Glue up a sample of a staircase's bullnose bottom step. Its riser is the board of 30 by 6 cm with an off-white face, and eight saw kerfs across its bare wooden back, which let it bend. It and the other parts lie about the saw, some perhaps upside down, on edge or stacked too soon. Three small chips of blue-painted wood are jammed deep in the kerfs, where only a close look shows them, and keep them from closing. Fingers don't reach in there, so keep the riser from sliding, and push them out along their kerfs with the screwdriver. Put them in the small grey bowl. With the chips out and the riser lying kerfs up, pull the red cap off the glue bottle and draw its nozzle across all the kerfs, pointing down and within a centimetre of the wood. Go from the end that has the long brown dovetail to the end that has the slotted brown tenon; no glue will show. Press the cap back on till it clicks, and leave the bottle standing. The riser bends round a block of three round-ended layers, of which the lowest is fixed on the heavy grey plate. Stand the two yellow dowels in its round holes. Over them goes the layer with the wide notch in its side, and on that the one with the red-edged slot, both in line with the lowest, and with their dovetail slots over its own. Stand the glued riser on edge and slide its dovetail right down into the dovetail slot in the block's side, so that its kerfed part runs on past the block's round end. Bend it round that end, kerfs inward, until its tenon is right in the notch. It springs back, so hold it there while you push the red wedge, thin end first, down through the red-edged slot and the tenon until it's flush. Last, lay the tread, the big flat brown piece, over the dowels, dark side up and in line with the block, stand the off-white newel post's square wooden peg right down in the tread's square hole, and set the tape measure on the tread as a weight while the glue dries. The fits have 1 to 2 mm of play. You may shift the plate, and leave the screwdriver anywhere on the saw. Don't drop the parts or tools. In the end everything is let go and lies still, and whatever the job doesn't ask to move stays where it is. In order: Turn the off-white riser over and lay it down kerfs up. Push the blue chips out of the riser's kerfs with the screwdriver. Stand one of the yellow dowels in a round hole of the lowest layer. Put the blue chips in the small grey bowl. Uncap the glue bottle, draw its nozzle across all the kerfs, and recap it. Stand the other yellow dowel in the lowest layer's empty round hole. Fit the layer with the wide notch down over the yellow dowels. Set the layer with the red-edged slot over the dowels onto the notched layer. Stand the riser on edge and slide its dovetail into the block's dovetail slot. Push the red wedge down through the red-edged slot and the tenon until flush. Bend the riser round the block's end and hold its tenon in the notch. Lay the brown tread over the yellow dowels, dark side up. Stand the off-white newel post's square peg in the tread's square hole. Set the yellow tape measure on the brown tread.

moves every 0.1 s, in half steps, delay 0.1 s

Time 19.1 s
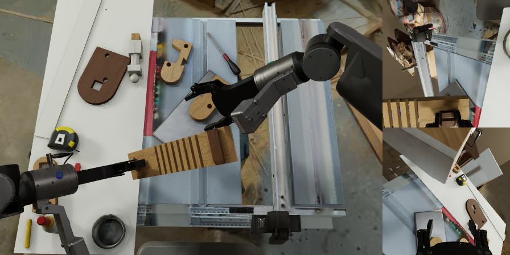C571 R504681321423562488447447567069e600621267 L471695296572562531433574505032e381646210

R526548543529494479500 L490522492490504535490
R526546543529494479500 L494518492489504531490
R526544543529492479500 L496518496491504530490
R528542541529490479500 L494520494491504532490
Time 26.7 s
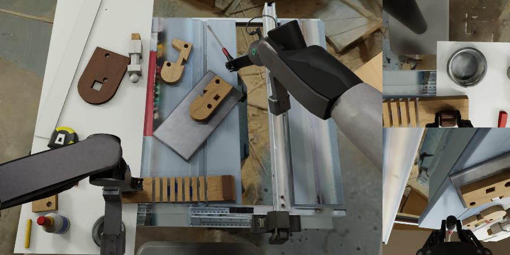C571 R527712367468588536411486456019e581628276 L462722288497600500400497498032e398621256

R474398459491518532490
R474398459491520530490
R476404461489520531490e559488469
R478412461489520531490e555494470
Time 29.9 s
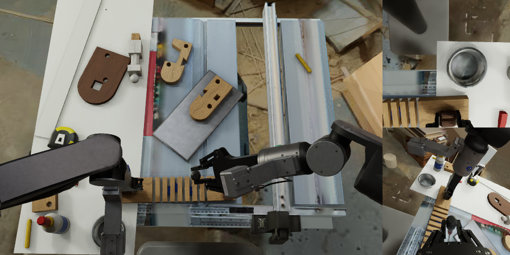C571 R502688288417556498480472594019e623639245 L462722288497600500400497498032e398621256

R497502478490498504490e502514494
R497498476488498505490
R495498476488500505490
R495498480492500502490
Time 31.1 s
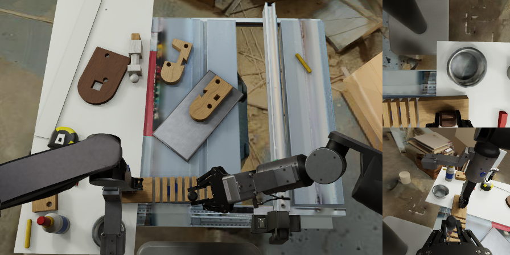C571 R500688278414550488479488597019e624641243 L462722288497600500400497498032e398621256

hold
R500504502498508504490
R500508504496516504490
R502518498496510502490
R500526496
R500528498
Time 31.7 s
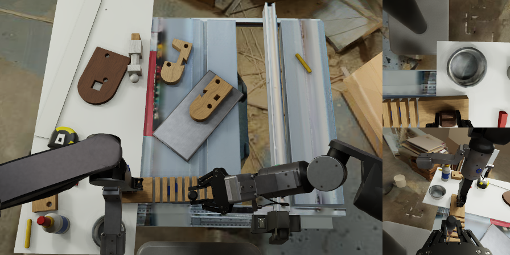C571 R500691279412548493486489598019e625642241 L462722288497600500400497498032e398621256

R498526498
R498514504
R498504510
R499500522
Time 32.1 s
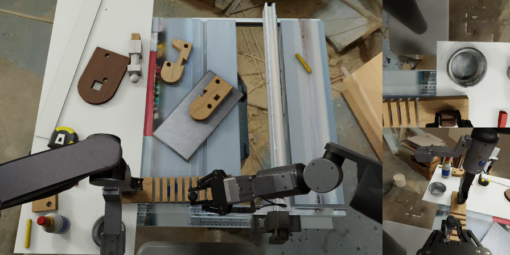C571 R500695279412548493487489599019e624644242 L462722288497600500400497498032e398621256

R499498532
R500498540
R500498544
R500498546
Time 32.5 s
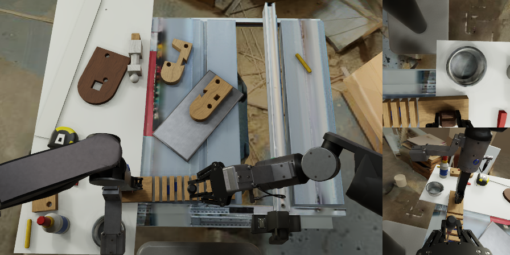C571 R500695284412547492485491598019e622644245 L461722288497600500400497498032e398621256

R500496546 L502500496
R500496546e487514515 L502500496
R500498546e487514515 L504500496
R499478522 L504500496
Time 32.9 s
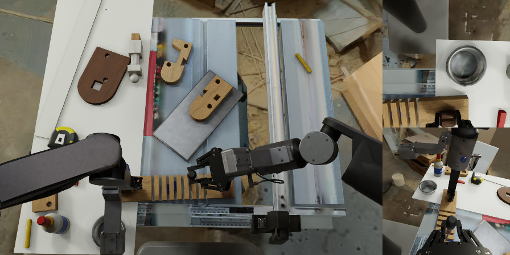C571 R500695291413548492486490598020e620645248 L461722289497600500400497498032e398621256

R498456494 L504500496
R485460471 L504500496
R474482465 L504500496
R474492463 L502500496
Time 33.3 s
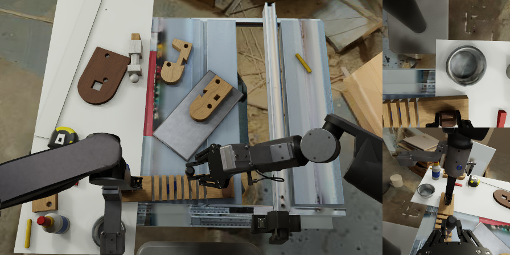C571 R498690290413548494487489599019e620645248 L461722288497600500400497498032e398621256

R485496477 L502500496
R487498481
R487500483
R485498479
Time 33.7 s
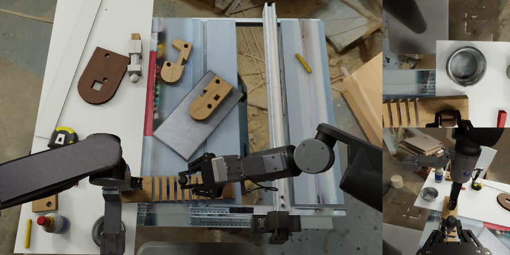C571 R495689286412548494487489599019e620645247 L461722288497600500400497498032e398621256

R487498483
R489498484e498512498
R489500486e498512498
R489498486
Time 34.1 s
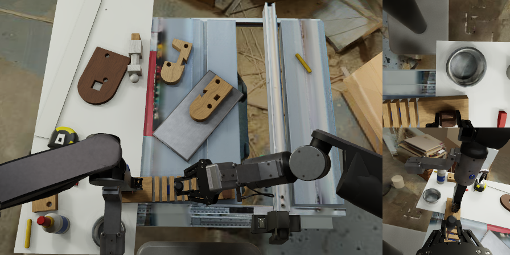C571 R493689283413548493487489599019e620646247 L461722288497600500400497498032e398621255

R489496486
R492496490
R496496494
hold
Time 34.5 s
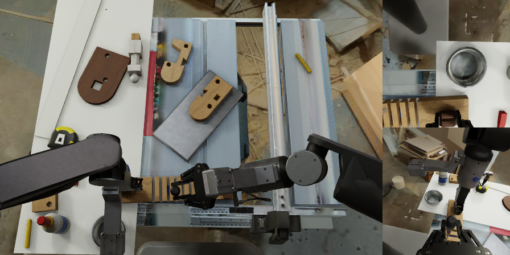C571 R491689281413548493487489599019e620647248 L461722288497600500400497498032e398621255

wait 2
R498494506
R499492512502498500490
R499506512
R498520506
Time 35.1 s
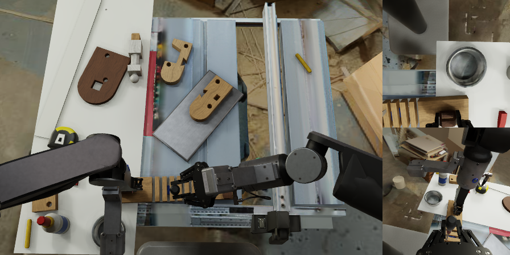C571 R491689282413548493486489598019e619647248 L461722288497600500400497498032e398621255

R500528500
R500528500
R500518506
R498508508
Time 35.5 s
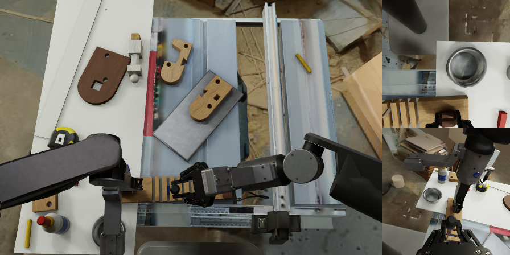C571 R491693283413548493486488598019e618648249 L461722288497600500400497498032e398621255

R499502516
R499500524
R499498530
R497498532
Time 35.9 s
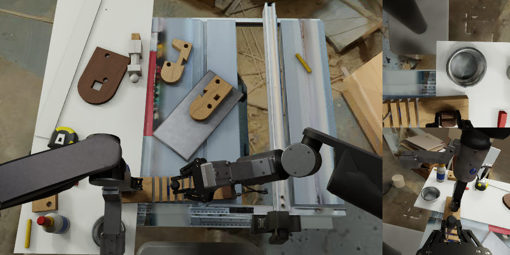C571 R491694285413548492485490598019e617649250 L461722288497600500400497498032e398621255

R500498534
R500496534
R500496534
R500496534e490512508
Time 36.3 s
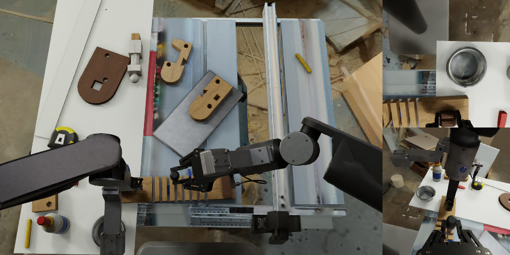C571 R491694291413548492485489598019e615649253 L461722288497600500400497498032e398621255

R499498530e488512509
R497500528
R498478506
R499456486
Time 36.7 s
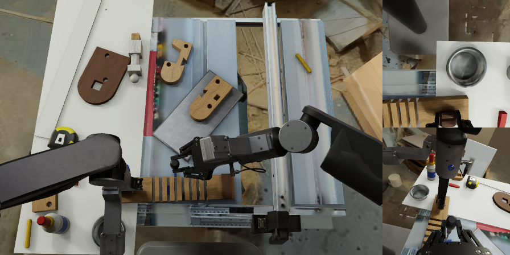C571 R491694296413548493486489598019e613650254 L461722288497600500400497498032e398621255

R492464464
R488484458
R488496454
R495500474
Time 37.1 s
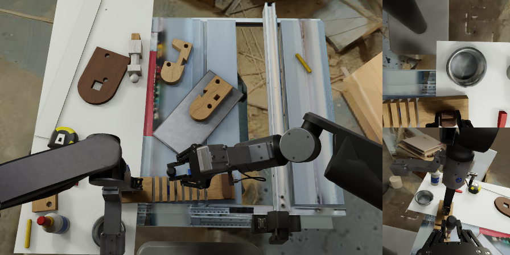C571 R489688290413548493486488598019e615649252 L461722288497600500400497498032e398621255

R495500478
R495500480
R495500476e504512490
R495502482e504514492
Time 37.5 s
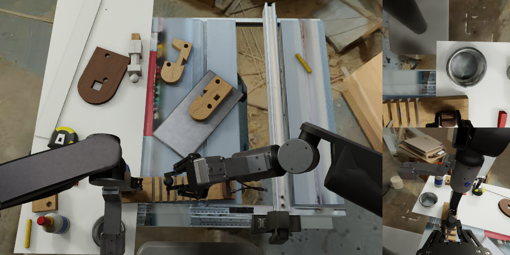C571 R488688285413548493486488598019e616649251 L461722288497600500400497498032e398621255

R495500484
R495500486
R497498486
R497498486
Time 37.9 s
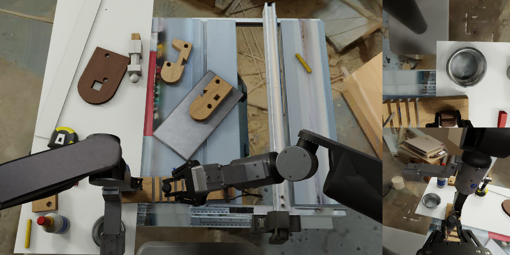C571 R487688282413548493486489598019e617651250 L461722288497600500400497498032e398621255

R498500490
R498500496
hold
hold
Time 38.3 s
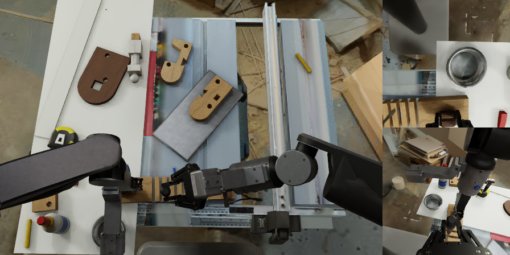C571 R487688281413548493486489598019e617651250 L461722288497600500400497498032e398621255

hold
R500514500
R498526500
R500530498
R500528498
R500516506
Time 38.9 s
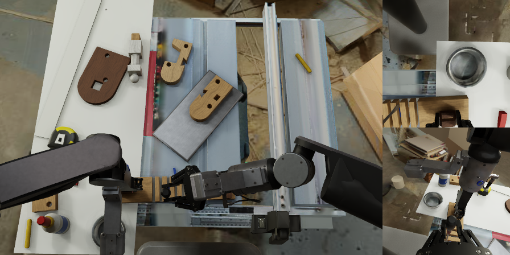C571 R486692280413548493486488598019e616652250 L461722288497600500400497498032e398621255

R498508510
R499502520
R499500526
R499498532
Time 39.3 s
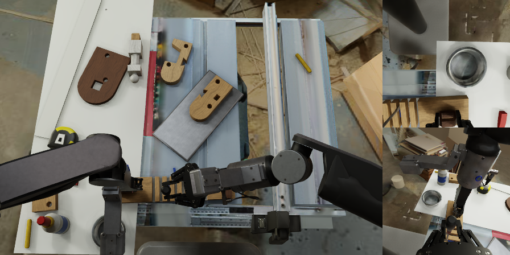C571 R486694283413548492485489598019e615653251 L461722288497600500400497498032e398621255

R498496536
R500496540
R500496538
R500498538
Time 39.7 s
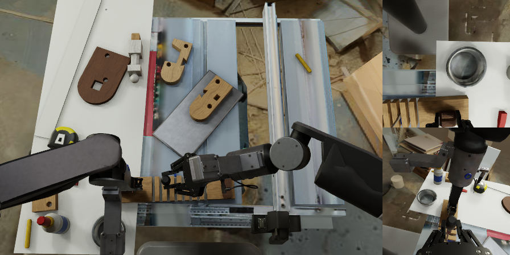C571 R486694288413548492485490598019e613653253 L461722288497600500400497498032e398621255

R500498538e488510509
R500496538e486510509
R497498530
R501480512
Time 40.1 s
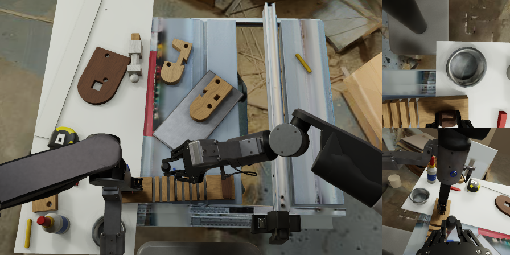C571 R486694295413548493485489598019e611654255 L461722288497600500400497498032e398621255

R504460494
R530456491
R554464496
R562472505
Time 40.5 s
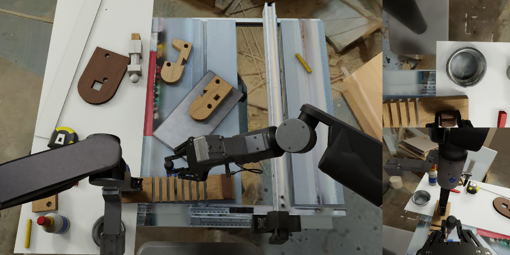C571 R490688294413548492485489598019e613652254 L461722288497600500400497498032e398621255

R554478504
R544484504e523496471
R526490503e513502481
R520492501
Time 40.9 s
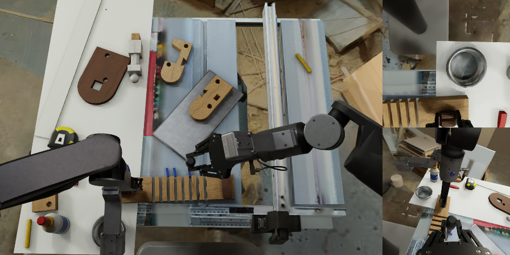C571 R500684295413548493485489598019e619649248 L461722288497600500400497498032e398621255

R522492499
R522492503
R518492503
R516492503
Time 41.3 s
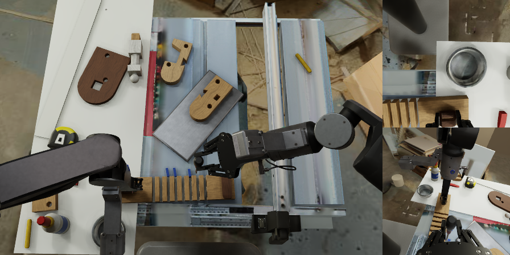C571 R503683295413548492485489598019e621648245 L461722288497600500400497498032e398621255

R514492503
R514492503
R514494501
R512494501
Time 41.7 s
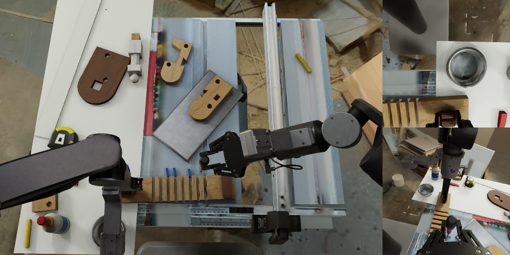C571 R506682295413548492485489598019e622648244 L461722288497600500400497498032e398621255

R506496502
R502496502
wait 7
R520500503509494488490 L500498492
R542502504517486475490 L501496484
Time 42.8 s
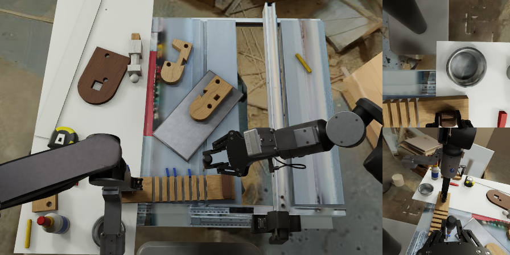C571 R508682295414550492484488598019e622647243 L461722288497600500400497498032e398621255

R550498510521484473490 L485494487500502500490
R551498512523484473490 L470494495
R550498510523484473490 L460494504502502500490
R548498508521484473490 L458494508502504500490
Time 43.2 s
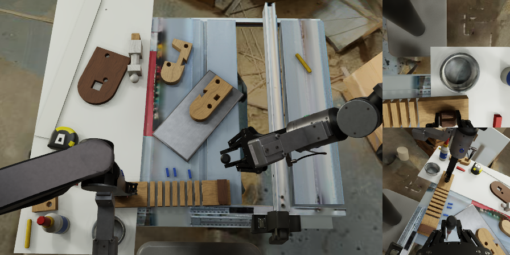C571 R518682296426567491469478593019e623642244 L458722285497600499400497500032e395621252

R548498508521484471490 L458496510
R550498510521484471490 L458496512502502500490
R548498508523482473490 L466500510
R546500506523482473490 L476504507
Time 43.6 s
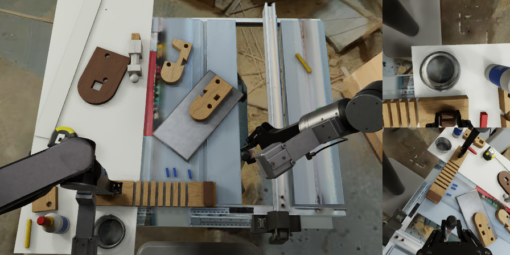C571 R529682298443582495453473584019e623637245 L449722286497600500400497503032e391622246

R548500504521482473490e504460496 L486502505
R548500506521482473490e504456494 L492500504
R552498510523484471490 L494500504
R550498506521484471490 L496500504
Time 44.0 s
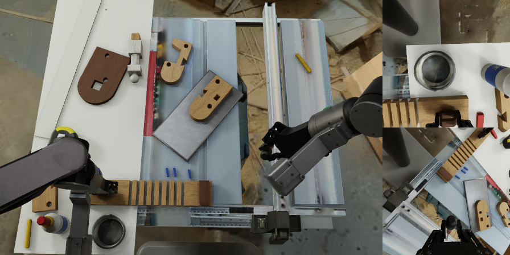C571 R540682300460592502437471572019e624630244 L448722287498600500400498503032e390622244

R550500504521482471490 L496500504
R552498508521482471490 L496500504
R552508508521484471490 L496500504
R552520508523484471490 L496500504
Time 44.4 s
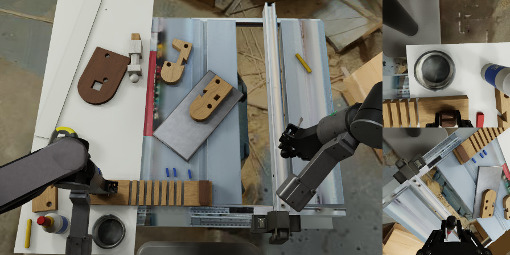C571 R550683301479597513423476559019e625623241 L448722287498600500400498503032e390622244

R544542502519484475490 L496500502
R538560498515486479490e507494484
R530558495509488484490e503490488
R528556497509490484490
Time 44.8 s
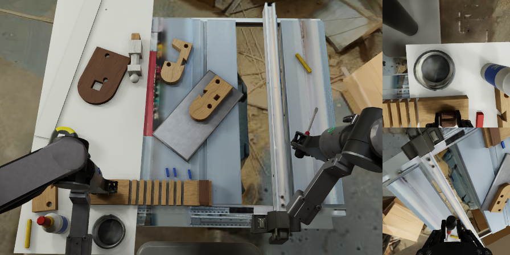C571 R559691303494597525414482548019e626622238 L447722287498600500400498503032e390622244

R526564501509490486490
R524574493507490486490
R516552491504494490490
R516552491504494490490
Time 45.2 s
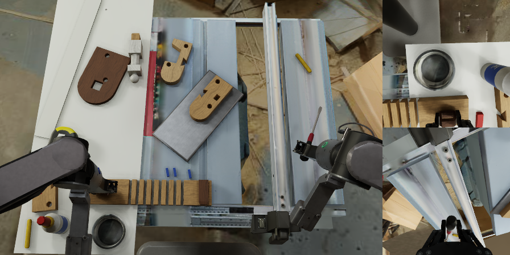C571 R565703304503595532409488541019e627624237 L447722287497600500400497503032e390622244

R522562499509492488490e496502506
R524576491505492488490e496504510
R516550493504494490490
R512544493502496492490
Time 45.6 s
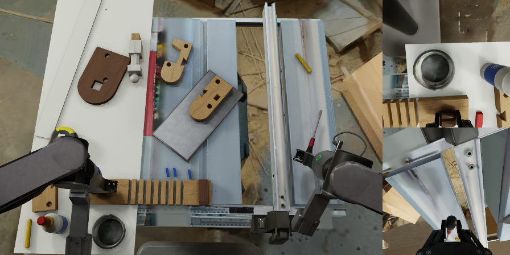C571 R569714305509592538407494536019e626625238 L447722287497600501400497503032e390622244

R510544498504494492490
R512544493502496494490
R510536494502496496490
R508530496502498496490
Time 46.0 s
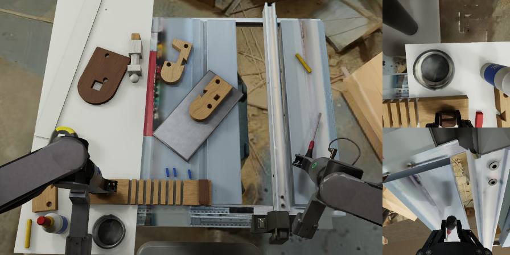C571 R571721305512590542406497533019e626627240 L447722287497600501400497503032e390622244

R506524496502498496490
R502520498
R500518496
R500516496
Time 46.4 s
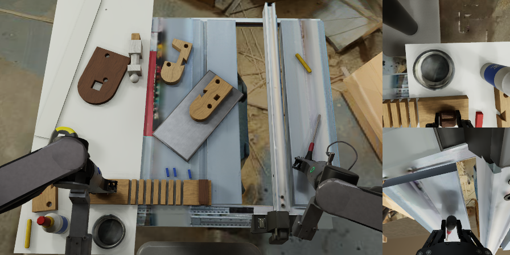C571 R572725305513589543405499532019e625628241 L447722287497600501400497503032e390622244

R500516498
R500518498
R500512498e500514500
R500508496e502512498
